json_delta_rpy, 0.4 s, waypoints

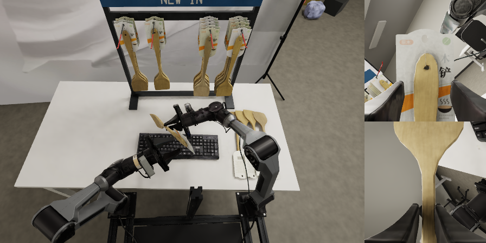R 285 84 249, -15 93 -34, -53 -37 -77, 15. L 146 50 353, 31 -91 28, -51 -41 -76, 50. Camera -146 24 1016, 51 0 -86, 0 -100 0

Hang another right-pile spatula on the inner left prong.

{"right": {"grip": 0.00}, "left": {"position": {"x": 11.3, "y": -17.8, "z": 4.8}, "rotation": {"roll": -0.9, "pitch": -0.7, "yaw": -0.1}}}
